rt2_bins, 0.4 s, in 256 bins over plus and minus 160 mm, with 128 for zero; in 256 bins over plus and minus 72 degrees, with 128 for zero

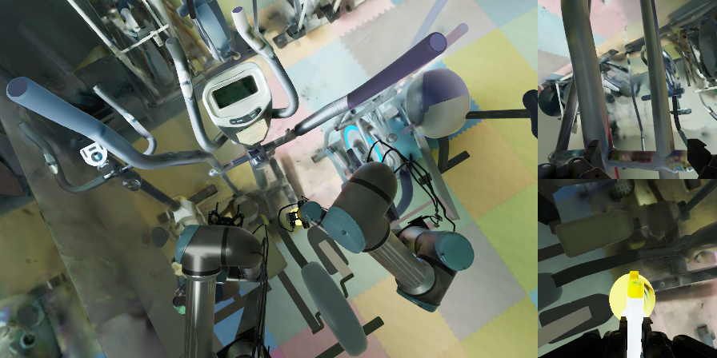R 330 -101 752, 0 0 -100, 94 -33 0, 16. L 541 165 911, 78 -57 -26, 61 79 9, 88. Camera 357 71 2074, 16 -10 -98, -52 -85 0

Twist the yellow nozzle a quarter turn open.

0 151 88 167 128 128 167 255 79 59 112 120 123 108 1
